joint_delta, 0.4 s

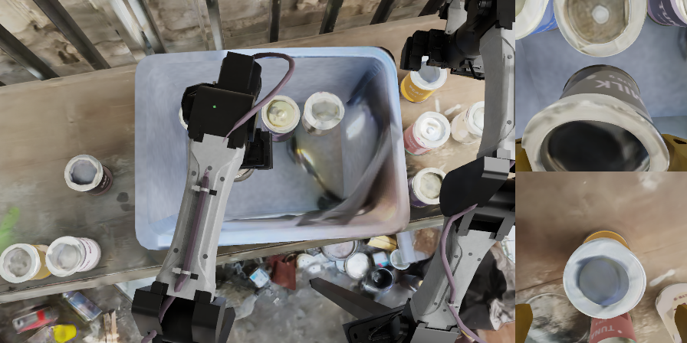R joints -25 139 138 -82 0 0, 451 -413 122, 11 -4 -99, -42 -91 -1, 93. L joints -28 131 130 -89 0 -12, 389 2 148, 1 0 -100, -28 -96 0, 72. Camera 219 11 885, 18 -5 -98, -29 -96 0

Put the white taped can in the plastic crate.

R498544489519498498501 L496483321641500501494
